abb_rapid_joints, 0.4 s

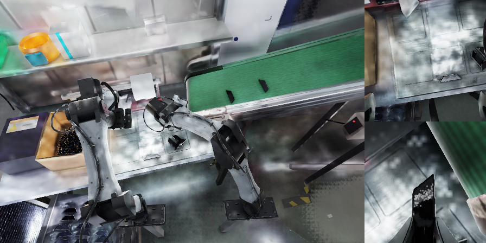R joints 47 123 105 -54 34 69, 400 57 125, 59 -20 -78, -43 -90 -10, 20. L joints 14 76 99 -85 5 11, 270 279 311, 46 2 -89, 3 -100 -1, 98. Camera -150 43 917, 55 -1 -83, -5 -100 -2
T_ROB_R: MoveAbsJ [46.6,122.9,105.4,-53.9,34.5,68.8], vmax, fine, tool0;
T_ROB_R: g_MoveTo 20.4;
T_ROB_L: MoveAbsJ [13.8,76.5,98.8,-84.9,5.3,10.7], vmax, fine, tool0;
T_ROB_L: g_MoveTo 98.1;

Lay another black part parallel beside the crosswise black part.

T_ROB_R: MoveAbsJ [51.6,144.9,128.3,-77.5,38.5,101.1], vmax, fine, tool0;
T_ROB_R: g_MoveTo 13.4;
T_ROB_L: g_MoveTo 98.2;
